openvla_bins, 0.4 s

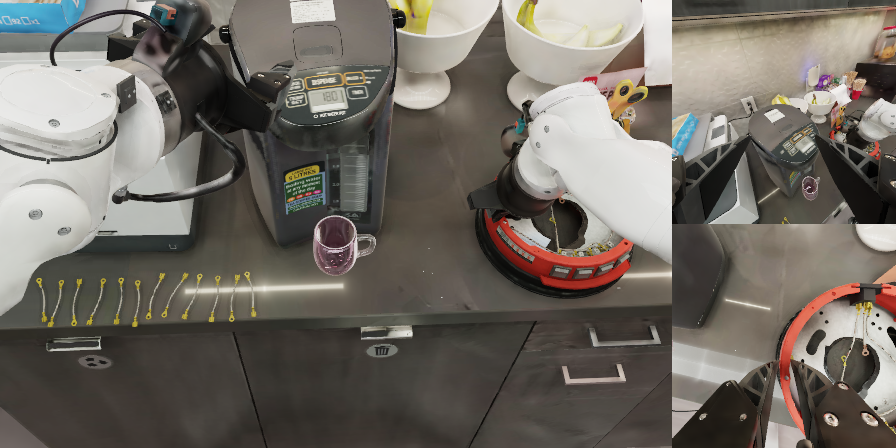R 237 -12 980, -9 31 95, 97 -20 16, 11. L -86 -154 615, 37 -47 80, 89 44 -15, 80. Camera 869, 0 -57 -82

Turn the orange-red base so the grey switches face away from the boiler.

133 138 121 121 113 101 0 123 155 151 113 118 113 206
